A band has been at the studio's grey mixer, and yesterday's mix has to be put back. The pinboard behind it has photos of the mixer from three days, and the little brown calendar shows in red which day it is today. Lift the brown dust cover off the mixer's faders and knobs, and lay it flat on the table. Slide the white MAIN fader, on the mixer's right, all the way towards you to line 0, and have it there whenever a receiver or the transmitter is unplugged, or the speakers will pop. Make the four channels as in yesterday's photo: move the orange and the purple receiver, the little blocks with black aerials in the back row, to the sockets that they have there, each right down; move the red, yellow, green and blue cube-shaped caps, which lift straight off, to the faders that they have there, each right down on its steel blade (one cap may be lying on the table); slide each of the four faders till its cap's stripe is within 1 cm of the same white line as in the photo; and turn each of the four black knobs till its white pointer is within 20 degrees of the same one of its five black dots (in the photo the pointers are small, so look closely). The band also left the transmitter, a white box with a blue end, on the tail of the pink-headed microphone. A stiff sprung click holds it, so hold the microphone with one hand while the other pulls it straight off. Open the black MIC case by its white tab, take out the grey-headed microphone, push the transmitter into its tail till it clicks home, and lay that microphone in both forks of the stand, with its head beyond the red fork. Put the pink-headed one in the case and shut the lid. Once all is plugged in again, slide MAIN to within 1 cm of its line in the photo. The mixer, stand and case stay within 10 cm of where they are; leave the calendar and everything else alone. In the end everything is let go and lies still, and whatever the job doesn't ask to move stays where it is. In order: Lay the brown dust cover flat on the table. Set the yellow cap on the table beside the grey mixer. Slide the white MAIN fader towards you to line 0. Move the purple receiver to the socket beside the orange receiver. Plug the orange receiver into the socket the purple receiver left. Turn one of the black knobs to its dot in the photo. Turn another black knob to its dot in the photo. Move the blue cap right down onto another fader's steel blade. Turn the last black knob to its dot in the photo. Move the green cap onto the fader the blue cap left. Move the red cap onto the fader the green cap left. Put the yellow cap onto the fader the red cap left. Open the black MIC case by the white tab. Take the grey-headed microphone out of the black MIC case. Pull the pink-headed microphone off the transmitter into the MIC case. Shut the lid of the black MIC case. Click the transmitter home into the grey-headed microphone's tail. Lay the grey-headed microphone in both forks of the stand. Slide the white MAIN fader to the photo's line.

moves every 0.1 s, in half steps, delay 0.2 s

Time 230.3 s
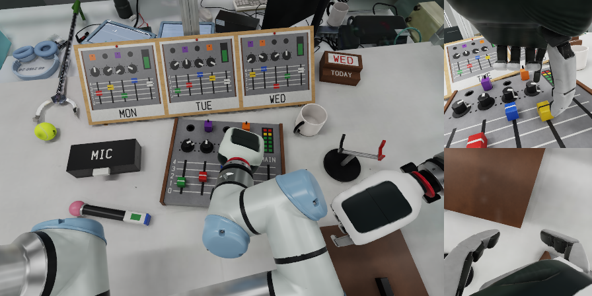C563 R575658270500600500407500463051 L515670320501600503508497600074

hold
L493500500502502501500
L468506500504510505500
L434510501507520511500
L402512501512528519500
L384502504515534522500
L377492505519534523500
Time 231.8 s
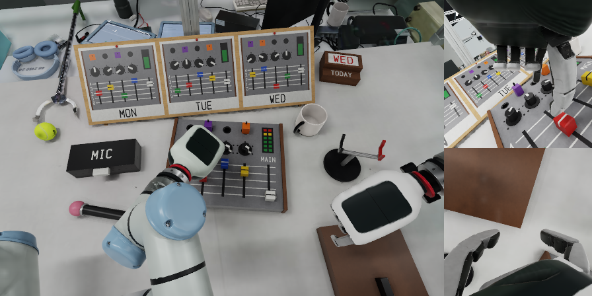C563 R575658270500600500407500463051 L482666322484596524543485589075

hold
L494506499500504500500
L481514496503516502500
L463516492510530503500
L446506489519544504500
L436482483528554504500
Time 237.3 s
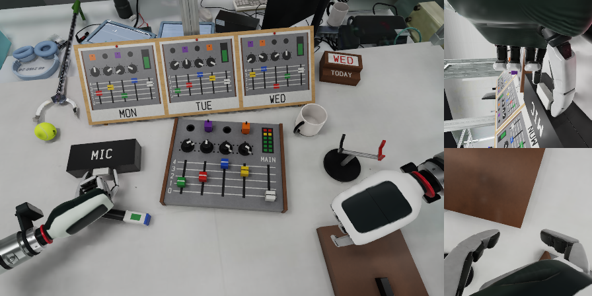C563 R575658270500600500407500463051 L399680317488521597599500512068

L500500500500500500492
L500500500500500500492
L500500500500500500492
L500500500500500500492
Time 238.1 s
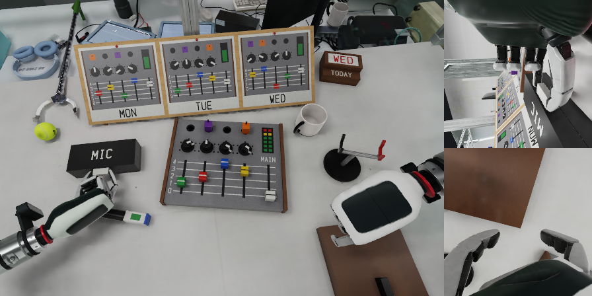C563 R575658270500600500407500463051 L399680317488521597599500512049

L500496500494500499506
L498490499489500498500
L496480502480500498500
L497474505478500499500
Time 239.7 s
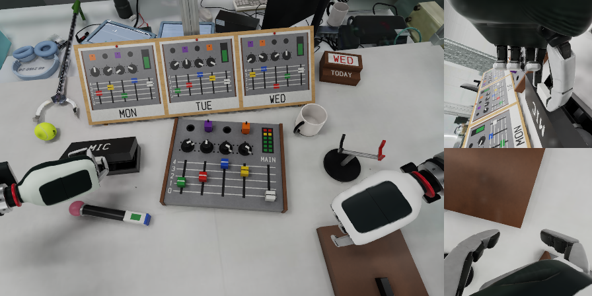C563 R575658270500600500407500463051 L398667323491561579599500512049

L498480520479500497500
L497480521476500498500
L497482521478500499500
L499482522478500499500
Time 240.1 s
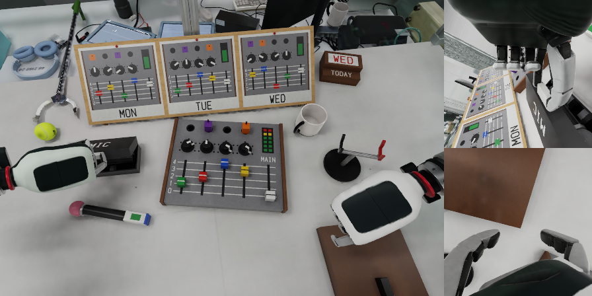C563 R575658270500600500407500463051 L398664326492571570599500512049

L498484524479500497500
L498484524480500498500
L498486524479500497500
L497486526476500498500
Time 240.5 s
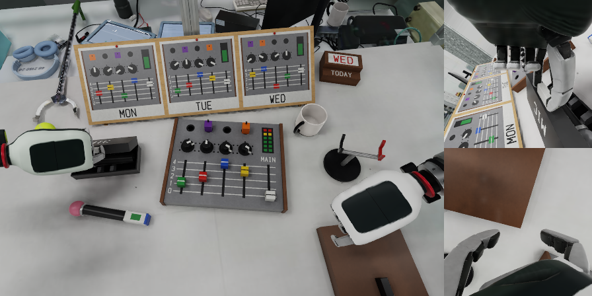C563 R575658270500600500407500463051 L397661330493581559599500512049

L496488523479500497500
L495488525480500498500
L496488528479500497500
L496488528479500497500
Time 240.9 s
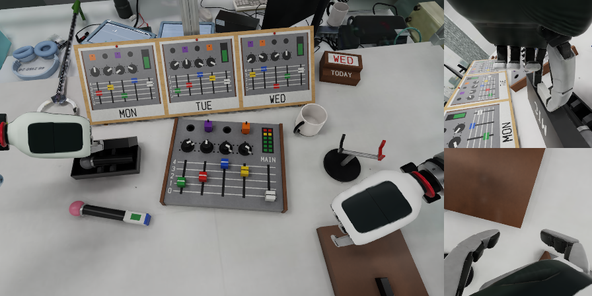C563 R575658270500600500407500463051 L397659334494588547599500512049

L497490526479500497500
L497492529476500498500
L498492527479500497500
L498492527479500497500
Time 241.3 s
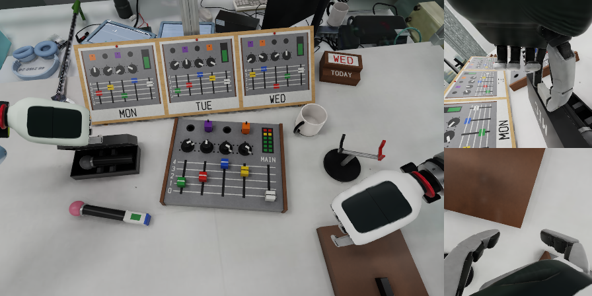C563 R575658270500600500407500463051 L396658338496594535599500512049

L497494529479500497500
L496494528480500498500
L497496529479500497500
L496496530476500498500
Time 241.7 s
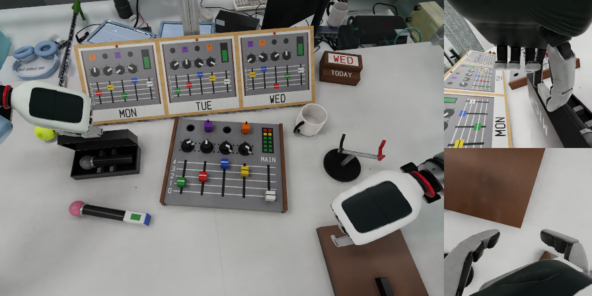C563 R575658270500600500407500463051 L396657343498598520599500512049

L497496529478500499500
L497496526480500498500
L497500529479500497500
L496500528479500497500
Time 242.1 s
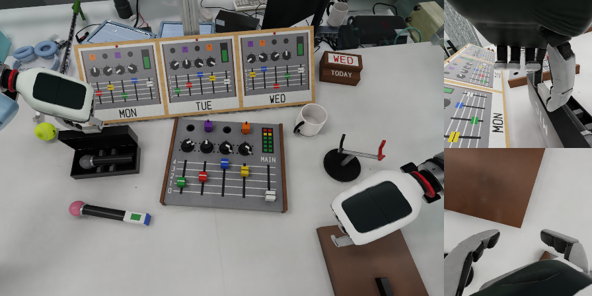C563 R575658270500600500407500463051 L395657347499600507599500511049

L498500527479500497500
L496500528476500498500
L497502526479498497500
L499502525480500498500
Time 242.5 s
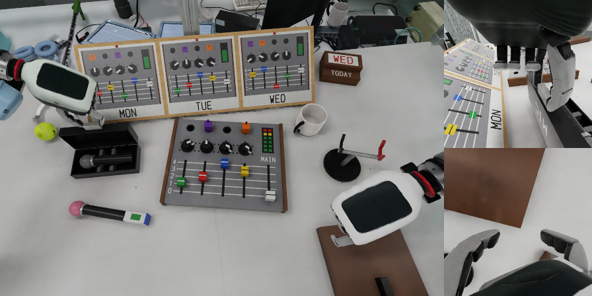C563 R575658270500600500407500463051 L395658351501600493599500511049

L501506526481500496500
L501506531479500497500
L499502518489500498500
L500498507
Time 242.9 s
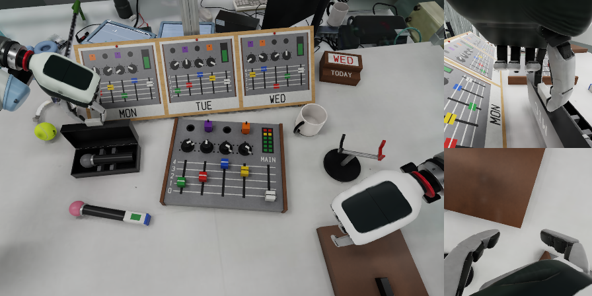C563 R575658270500600500407500463051 L394659356502598479599500511049

L499498502500500500531
L499498502500498500531
L499498502500500500517
L501496503502500501505
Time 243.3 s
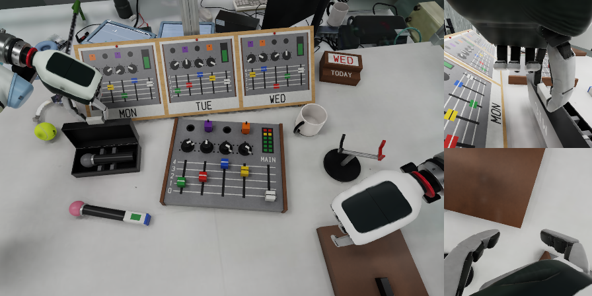C563 R575658270500600500407500463051 L394659357503597476599500512061

hold
hold
hold
L499488502
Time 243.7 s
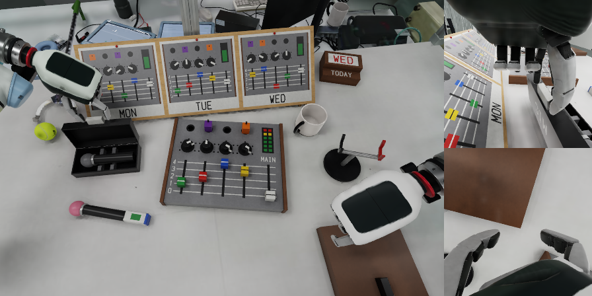C563 R575658270500600500407500463051 L394659357502597476599500512068

L499476502
L499468502
L501468503
L499468502
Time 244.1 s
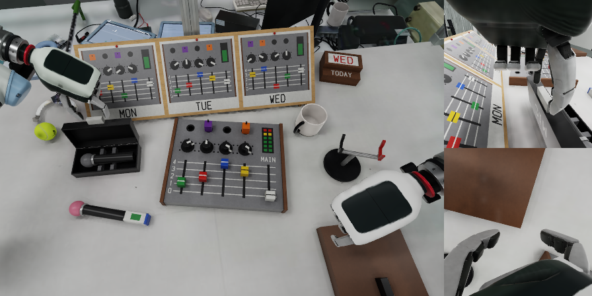C563 R575658270500600500407500463051 L394657358503597476599500512068

L501468503
L499468502500500500495
L499468502500500500495
L499468502500500500492
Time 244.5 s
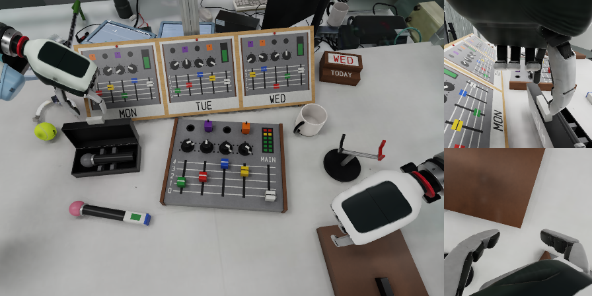C563 R575658270500600500407500463051 L394651358503597476599500512068

L500480500500500500495
L500492500500500500492
L500500500500500500492
L500500500500500500492
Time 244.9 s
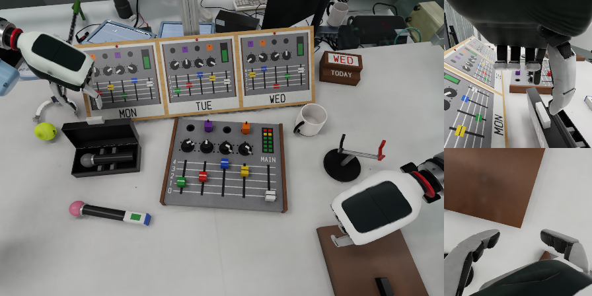C563 R575658270500600500407500463051 L394646358503597476599500512063

hold
hold
hold
hold
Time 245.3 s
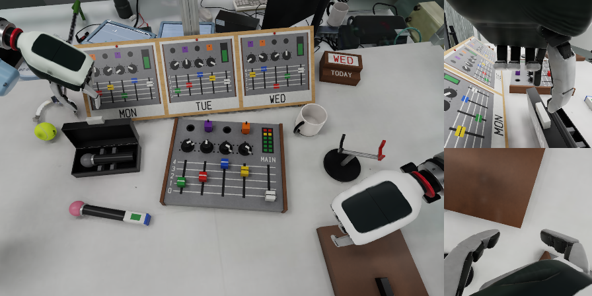C563 R575658270500600500407500463051 L394646358503597476599500512054

L500500496498498499500
L504500486496492495500
L508498470494484490500
L508498458493476484500
L509498449492470482500
L506500450490464481500
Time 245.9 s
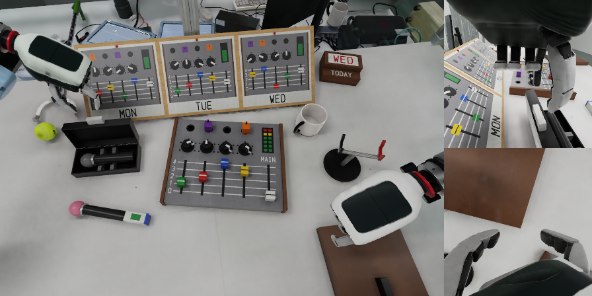C563 R575658270500600500407500463051 L395645356508596475598497518054

L499498453491458483500
L489500459492456486500
L480502463494454490500
L473506466497458494500
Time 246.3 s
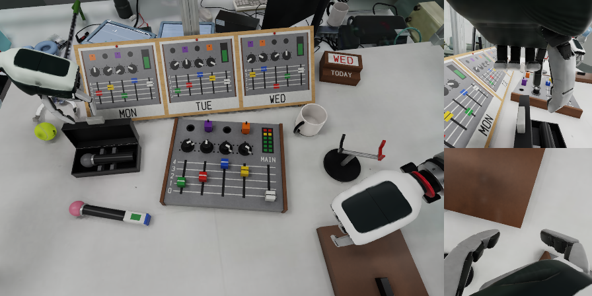C563 R575658270500600500407500463051 L395644347525593474591488541054

L470506471499462497500
L474506478498470499500
L482506487500480500500
L492504493500492500500
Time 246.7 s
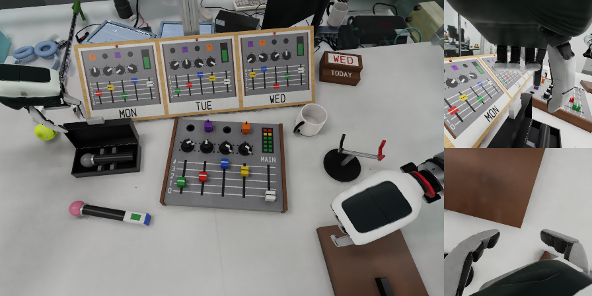C563 R575658270500600500407500463051 L390644342534592480577485562054

L499504497
L502502497
L502504497
L502504497
